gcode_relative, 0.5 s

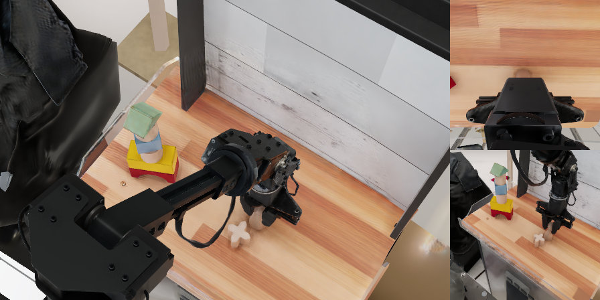R 293 -43 51, 0 -1 -100, -1 -100 1, 19. Camera 13 -169 869, 36 23 -90, 54 -84 0

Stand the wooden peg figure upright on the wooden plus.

G91 G1 X-2.9 Y1.2 Z32.9 A0.0 B-0.2 C0.4 S12.5
